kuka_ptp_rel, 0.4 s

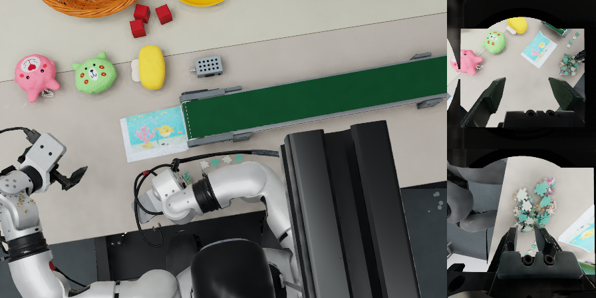R joints -94 5 80 11 4 80 75, 197 76 39, 0 -13 -99, 94 34 -4, 28. L joints -61 95 -46 18 -47 28 -71, 300 279 155, 40 -49 -77, -77 -64 1, 76. Camera 89 7 1240, 15 -3 -99, -18 -98 0

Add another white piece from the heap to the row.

R: PTP_REL {A1 -4.39, A2 15.33, A3 1.49, A4 24.17, A5 2.78, A6 -4.55, A7 0.83}
R: GRIP(29.3)
L: GRIP(75.7)
